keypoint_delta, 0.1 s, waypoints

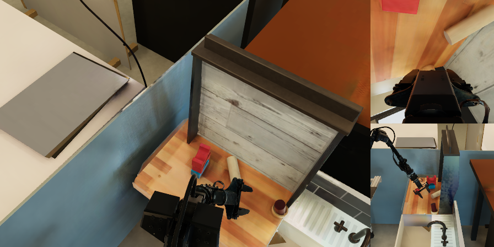R 152 779 288, 71 68 19, 18 -43 88, 45. Camera 843, 0 83 56, 100 0 0

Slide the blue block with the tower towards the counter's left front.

R488495504478517508496502505
